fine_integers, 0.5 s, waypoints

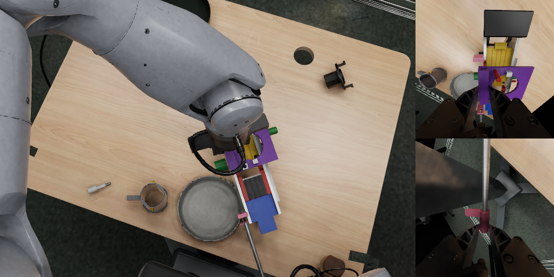R 27 -152 46, -37 32 -87, 61 -62 -49, 16. L 306 53 141, -6 -6 -100, 61 -79 1, 18. Camera 93 23 937, 27 9 -96, 33 -95 0
2682,-15196,4574,-24627,-10145,3151,1588,30621,5331,14077,29389,10009,-1192,1786

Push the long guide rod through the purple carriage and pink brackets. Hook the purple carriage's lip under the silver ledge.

2865,-15068,4285,-24668,-10182,3131,0,30615,5517,13353,29413,9965,-1213,0
